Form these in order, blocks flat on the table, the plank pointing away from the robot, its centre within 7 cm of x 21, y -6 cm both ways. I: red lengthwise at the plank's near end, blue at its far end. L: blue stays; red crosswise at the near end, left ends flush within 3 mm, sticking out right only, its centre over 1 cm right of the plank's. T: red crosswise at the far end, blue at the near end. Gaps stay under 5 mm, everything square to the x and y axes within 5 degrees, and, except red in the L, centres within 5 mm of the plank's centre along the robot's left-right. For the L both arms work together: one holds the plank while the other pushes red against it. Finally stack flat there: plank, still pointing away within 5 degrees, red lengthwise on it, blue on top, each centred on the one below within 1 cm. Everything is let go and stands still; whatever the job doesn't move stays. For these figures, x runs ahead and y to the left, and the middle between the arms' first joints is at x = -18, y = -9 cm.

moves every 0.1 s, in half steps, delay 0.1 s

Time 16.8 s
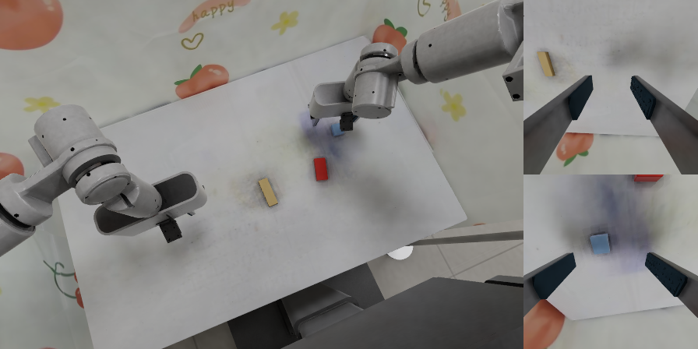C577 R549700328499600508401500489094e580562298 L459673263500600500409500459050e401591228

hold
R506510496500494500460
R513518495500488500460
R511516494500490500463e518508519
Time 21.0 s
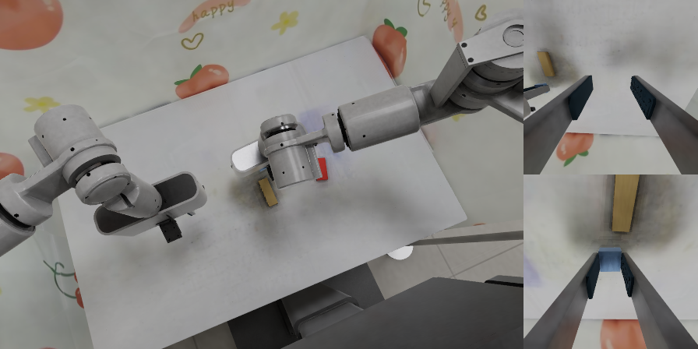C577 R502702299492599509411497455026e573602298 L459673263500600500409500459050e401591228

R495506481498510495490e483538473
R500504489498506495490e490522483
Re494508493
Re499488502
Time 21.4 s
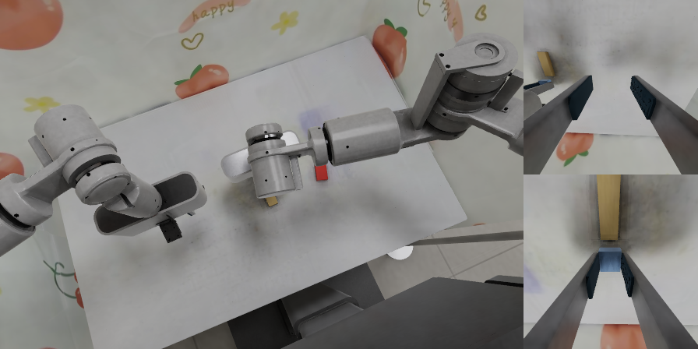C577 R501703296496600508409500459026e570610293 L459673263500600500409500459050e401591228

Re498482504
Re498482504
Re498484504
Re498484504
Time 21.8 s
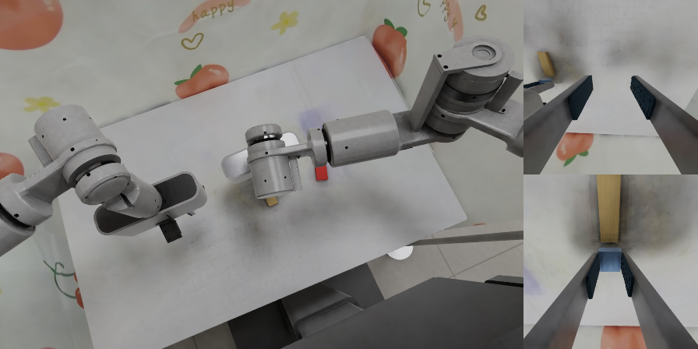C577 R501703295497600507409500459026e570612293 L459673263500600500409500459050e401591228

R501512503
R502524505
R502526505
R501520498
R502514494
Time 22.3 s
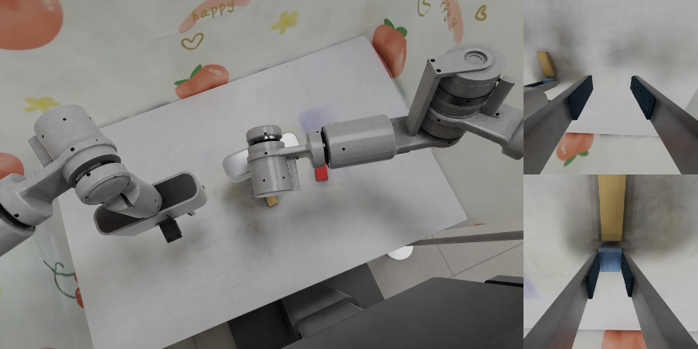C577 R501707297497600508409500459026e570615292 L459673263500600500409500459050e401591228

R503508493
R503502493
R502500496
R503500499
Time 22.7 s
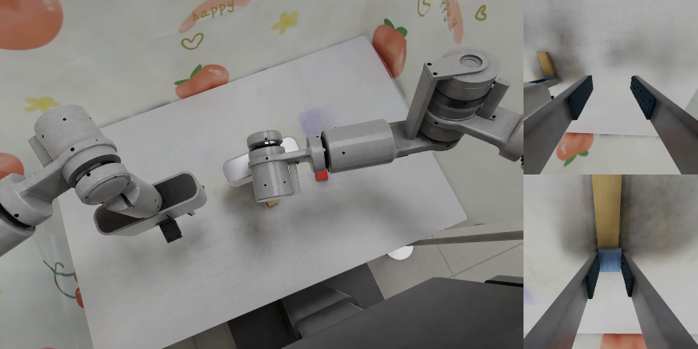C577 R501708295496600507409499459026e570617291 L459673263500600500409500459050e401591228

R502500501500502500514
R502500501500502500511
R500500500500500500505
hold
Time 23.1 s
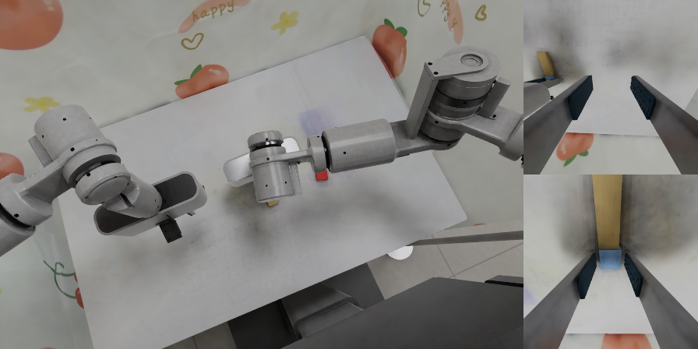C577 R501708294496600507408499460037e570617291 L459673263500600500409500459050e401591228

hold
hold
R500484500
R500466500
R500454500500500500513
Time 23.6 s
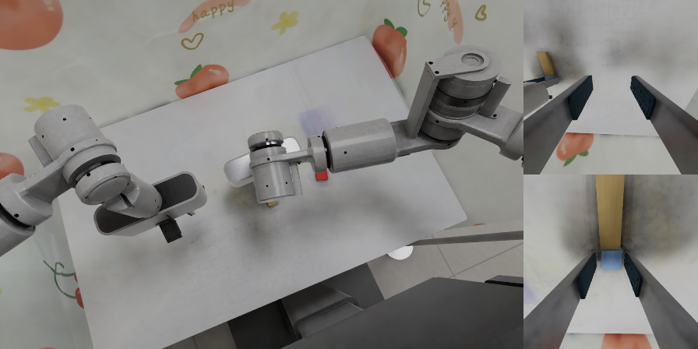C577 R502707294497600507408500460037e571616292 L459673263500600500409500459050e401591228

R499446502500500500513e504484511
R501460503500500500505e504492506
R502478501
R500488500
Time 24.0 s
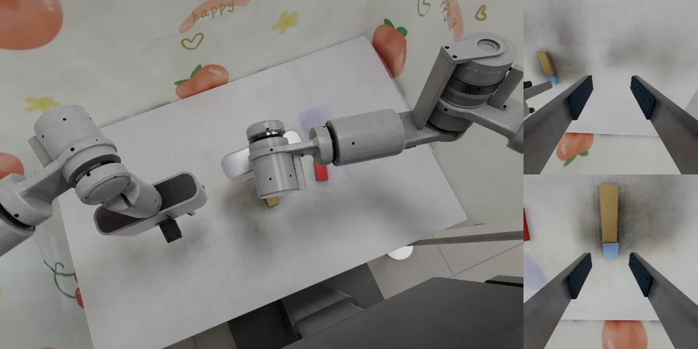C577 R502698294497600507409500460050e571613294 L459673263500600500409500459050e401591228

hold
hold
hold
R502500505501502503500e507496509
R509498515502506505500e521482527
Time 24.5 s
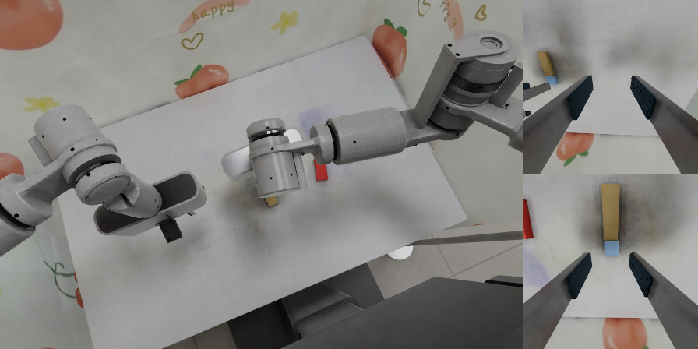C577 R502696295496600507408500460050e572611295 L459673263500600500409500459050e401591228

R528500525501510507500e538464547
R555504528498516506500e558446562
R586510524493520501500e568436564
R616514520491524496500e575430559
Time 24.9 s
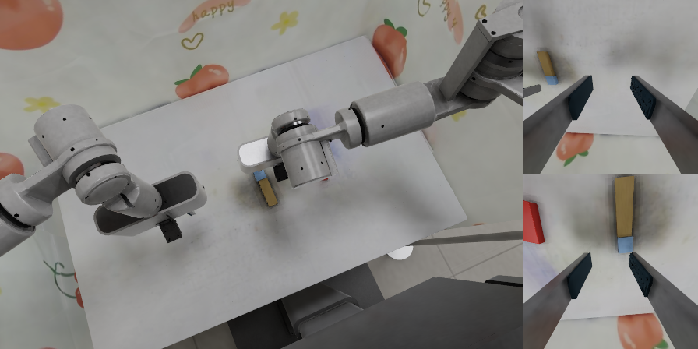C577 R510697299493600507405495470050e581603304 L459673263500600500409500459050e401591228

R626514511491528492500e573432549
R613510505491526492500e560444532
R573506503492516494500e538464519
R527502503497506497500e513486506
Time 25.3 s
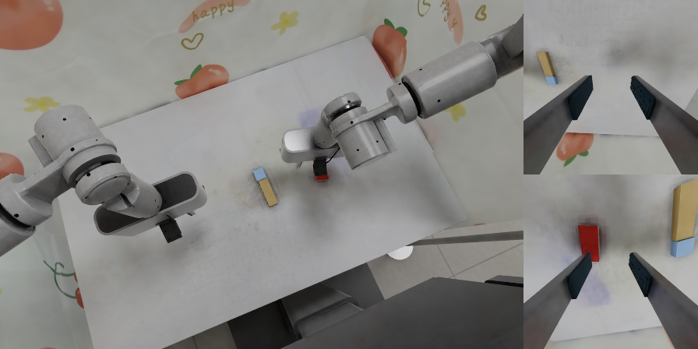C577 R534700300499600500401499488050e594591314 L459673263500600500409500459050e401591228

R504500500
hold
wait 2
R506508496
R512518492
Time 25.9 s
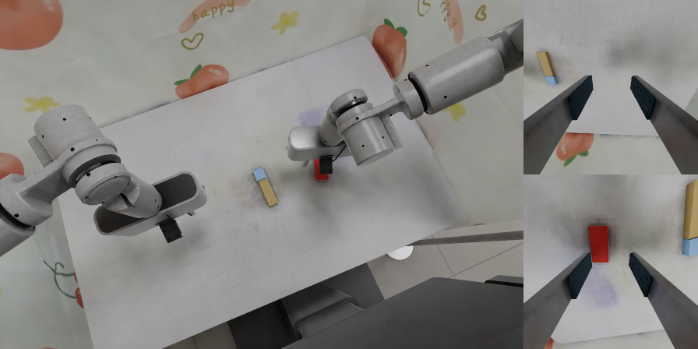C577 R537700300500600500401500490050e596590315 L459673263500600500409500459050e401591228

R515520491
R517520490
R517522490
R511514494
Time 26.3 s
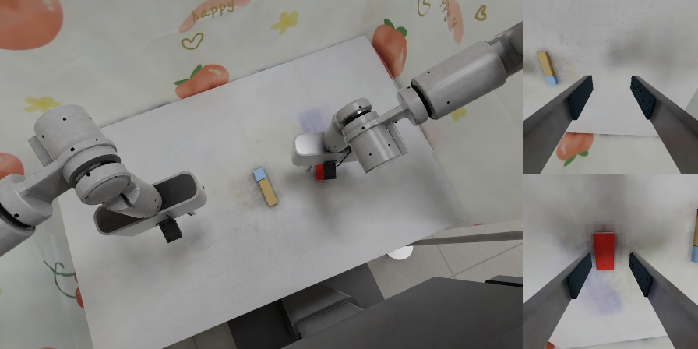C577 R539704298500600500401500490050e597591315 L459673263500600500409500459050e401591228

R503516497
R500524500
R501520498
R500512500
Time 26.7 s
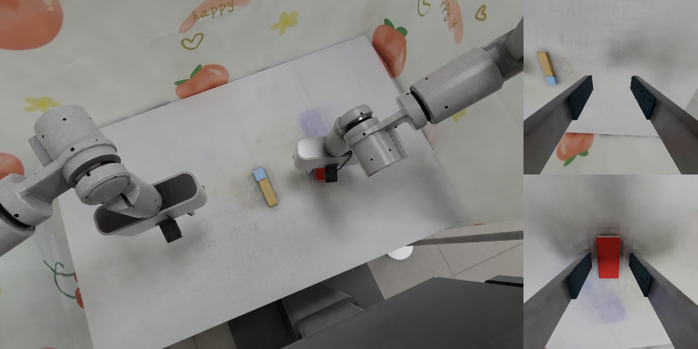C577 R541708298500600500401500490050e597594315 L459673263500600500409500459050e401591228

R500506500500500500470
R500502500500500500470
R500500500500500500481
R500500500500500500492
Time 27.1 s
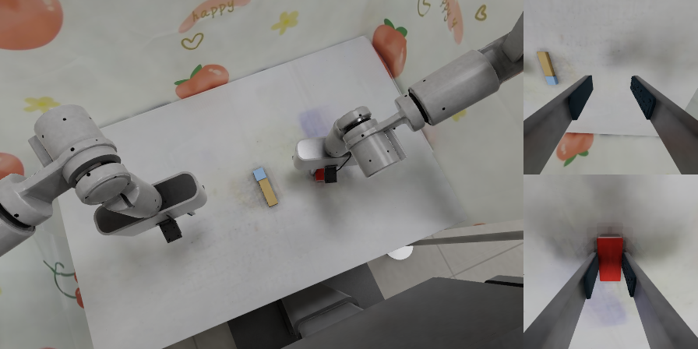C577 R541709298500600500401500490029e597595315 L459673263500600500409500459050e401591228

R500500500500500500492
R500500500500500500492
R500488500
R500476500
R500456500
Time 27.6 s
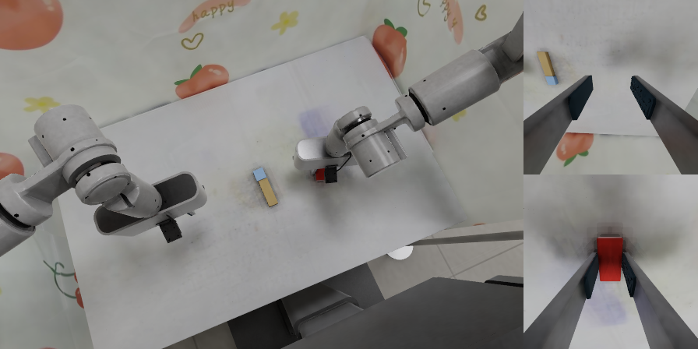C577 R541708298500600500401500490028e597594315 L459673263500600500409500459050e401591228

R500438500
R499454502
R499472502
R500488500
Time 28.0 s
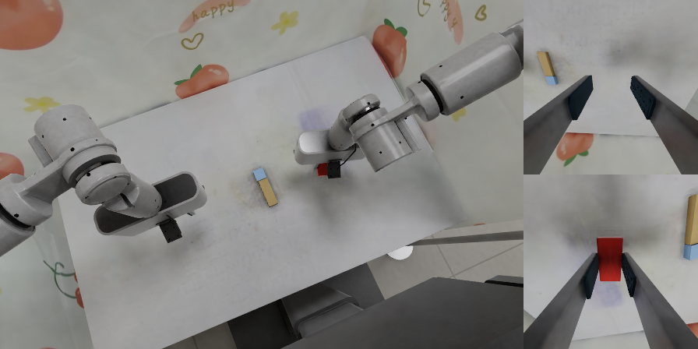C577 R541698298500600500401500490028e598587315 L459673263500600500409500459050e401591228

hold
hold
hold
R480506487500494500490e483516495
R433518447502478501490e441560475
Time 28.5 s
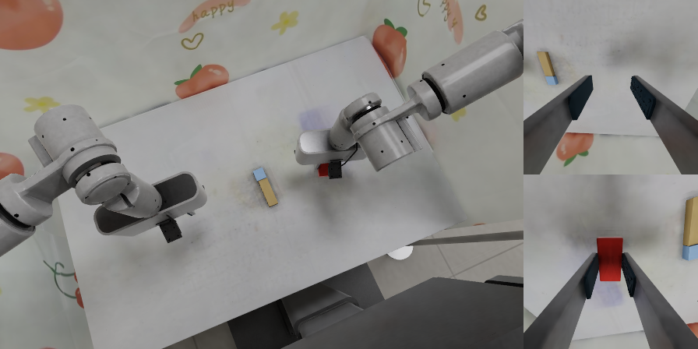C577 R541698298500600500401500490028e598586316 L459673263500600500409500459050e401591228

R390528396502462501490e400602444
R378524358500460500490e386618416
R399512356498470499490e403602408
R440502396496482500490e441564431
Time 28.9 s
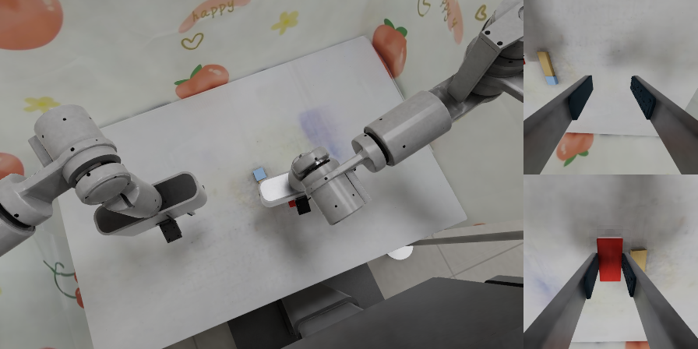C577 R519702275500600501406500465028e580605304 L459673263500600500409500459050e401591228

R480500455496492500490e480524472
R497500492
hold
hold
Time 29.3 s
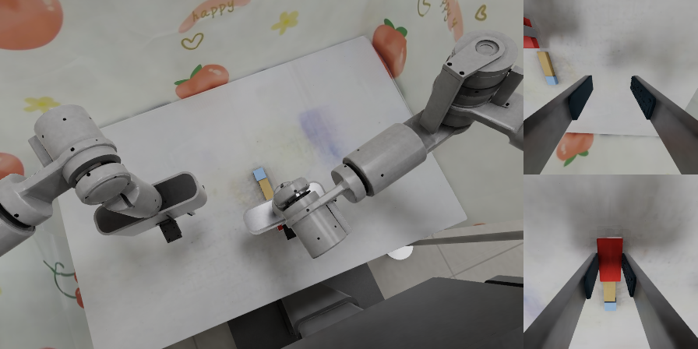C577 R514702265500600499409499459029e573613296 L459673263500600500409500459050e401591228

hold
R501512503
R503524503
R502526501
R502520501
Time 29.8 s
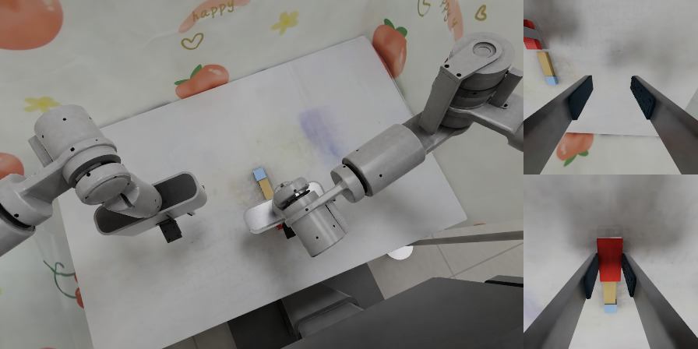C577 R514705266500600499409499460029e573614296 L459673263500600500409500459050e401591228

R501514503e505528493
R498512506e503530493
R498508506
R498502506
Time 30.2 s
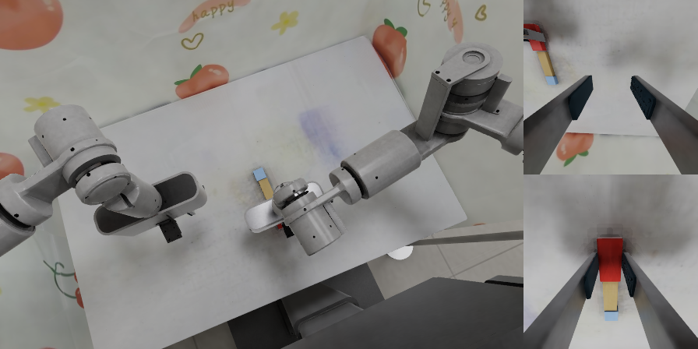C577 R514708267500600499409499459029e574618295 L459673263500600500409500459050e401591228

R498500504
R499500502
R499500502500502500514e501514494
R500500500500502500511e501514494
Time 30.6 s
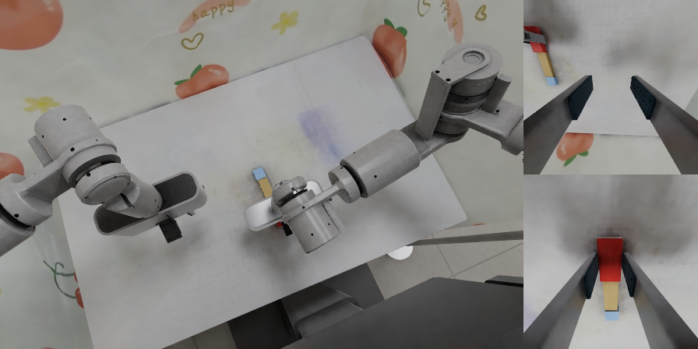C577 R513708268500600499408499460031e574619295 L459673263500600500409500459050e401591228

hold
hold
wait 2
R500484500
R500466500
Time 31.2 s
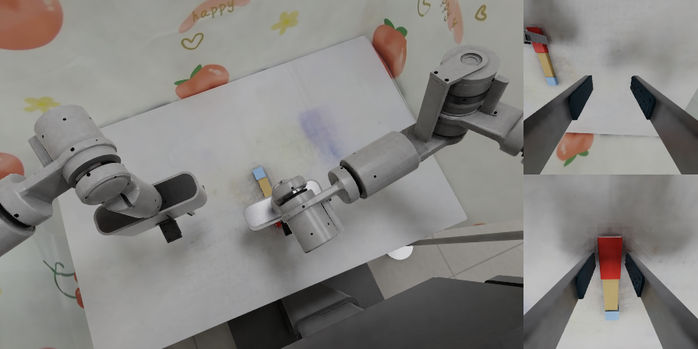C577 R513708268499600499408499460039e575620295 L459673263500600500409500459050e401591228

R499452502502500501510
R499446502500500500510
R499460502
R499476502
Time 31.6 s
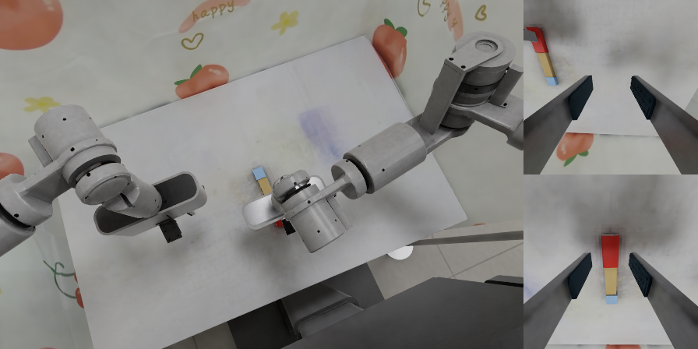C577 R513699268500600499408499460049e574616296 L459673263500600500409500459050e401591228

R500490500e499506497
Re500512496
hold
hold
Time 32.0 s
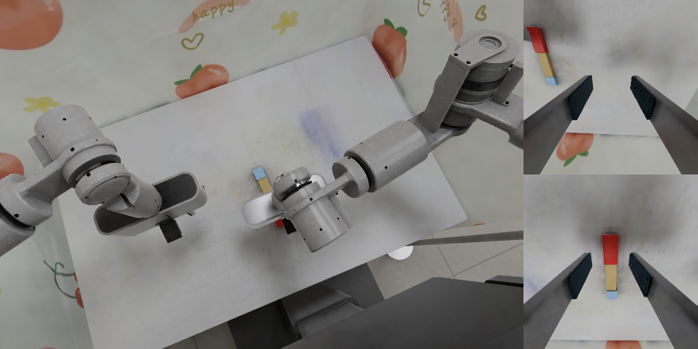C577 R513696268500600499408499460049e574615296 L459673263500600500409500459050e401591228

hold
R497512501
R497524501
R498526499
R499526497
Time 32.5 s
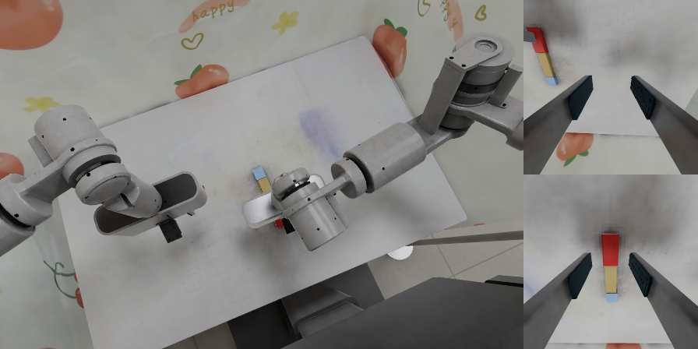C577 R513699268500600499408499461049e574617296 L459673263500600500409500459050e401591228

R497528497
R496528498
R498524499
R501524498e503526488
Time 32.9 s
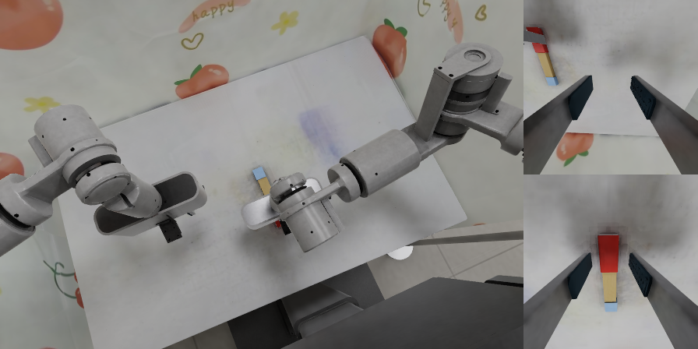C577 R512705268500600499408499461049e574620294 L459673263500600500409500459050e401591228

R500524500e503530488
R501520498
R501512498
R500506500500498500471
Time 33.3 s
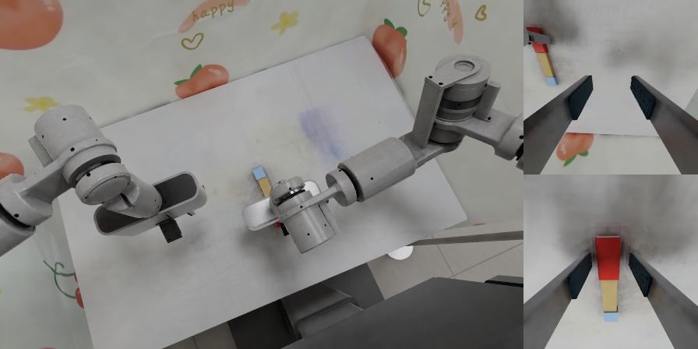C577 R512709268500600499408499460049e575624293 L459673263500600500409500459050e401591228

R498502499500498500471
R500500500500500500481
R500500500500500500492
R500500500500500500492
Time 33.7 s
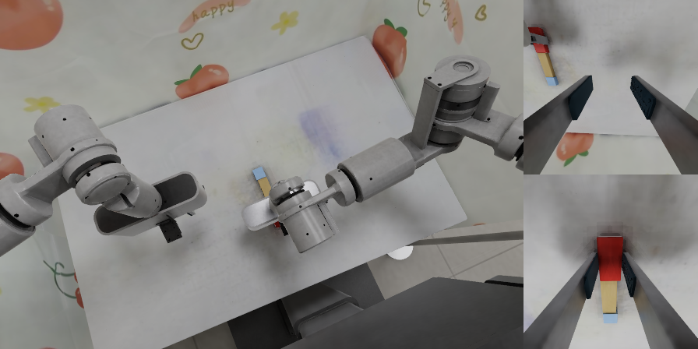C577 R512709268500600499408499460028e575625293 L459673263500600500409500459050e401591228

R500500500500500500492
R511496500
R522492501
R527492503
R521494502
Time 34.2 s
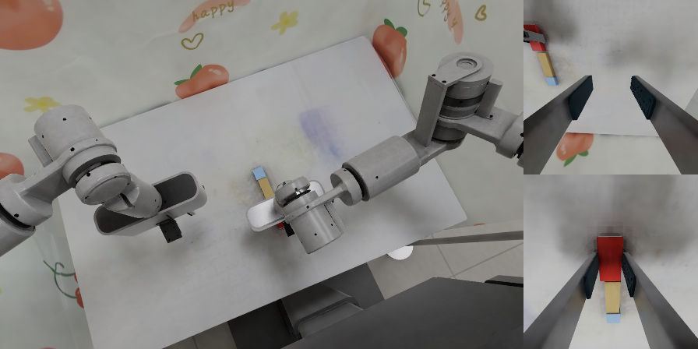C577 R514709267499600499409499460028e576625294 L459673263500600500409500459050e401591228

R510498502500456500490
R502498501500410500490e497488503
R499498502502402501490e495488502
R500500500502402501490
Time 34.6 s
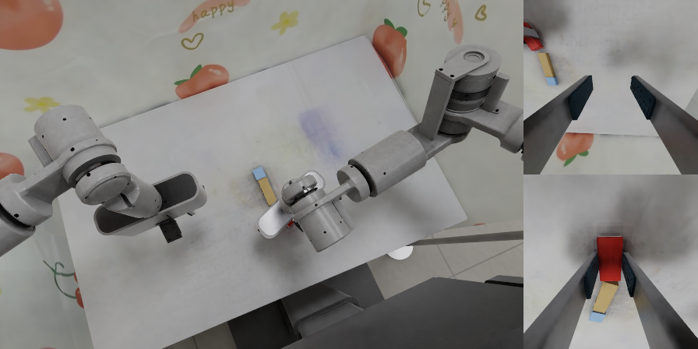C577 R517708268500600499428499430028e578624296 L459673263500600500409500459050e401591228

R500500500500402500490
R500500500500402500490
R500500500500402500490
R500500500500402500490
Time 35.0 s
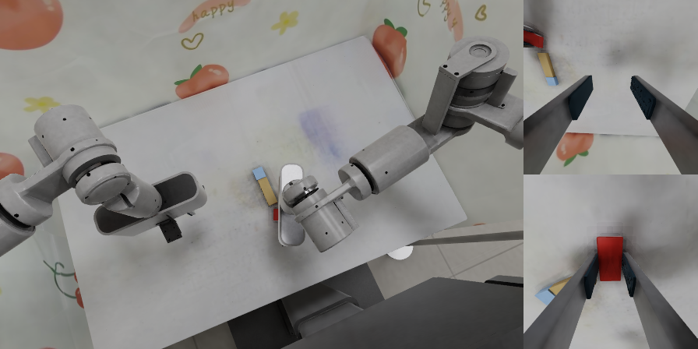C577 R517708268500600499509499400028e577619298 L459673263500600500409500459050e401591228

R499504502500448500490
R499508502500492500490e502522494
R500508500e505526493
R501506498
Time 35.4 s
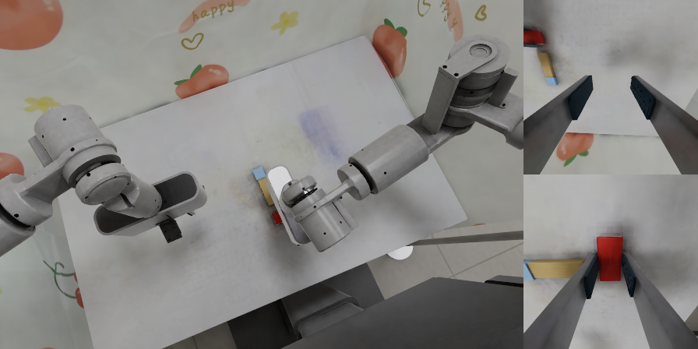C577 R517709268500600500541500409028e577618298 L459673263500600500409500459050e401591228

R500502500500500500514
R500500500500500500510
hold
hold
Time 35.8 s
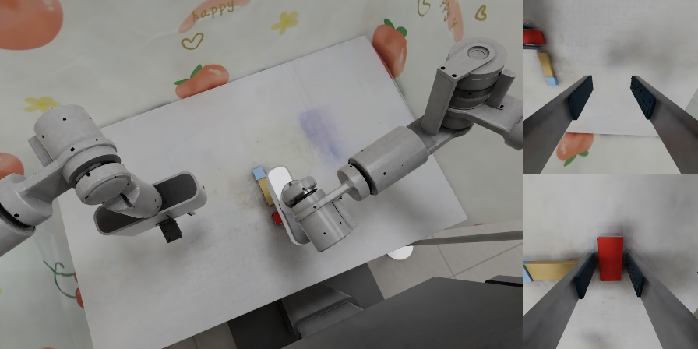C577 R517709268500600500541500409039e577619298 L459673263500600500409500459050e401591228

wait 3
R500482500
R500464500
R499476502500546500500
R499494502500590500500e504530491
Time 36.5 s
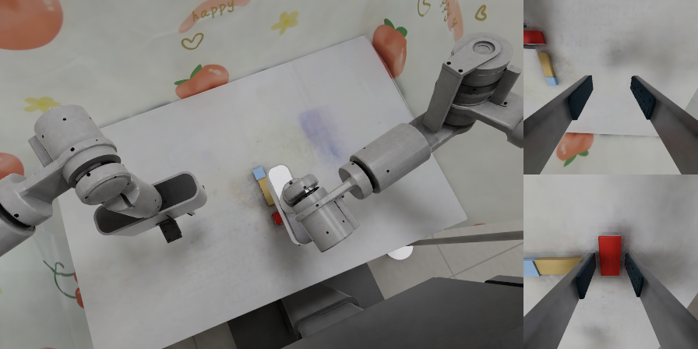C577 R517706268500600500533500406038e577618298 L459673263500600500409500459050e401591228

R501500498500598500500e506538487
R501502498500598500500
R500500500500598500500
R500500500500598500500
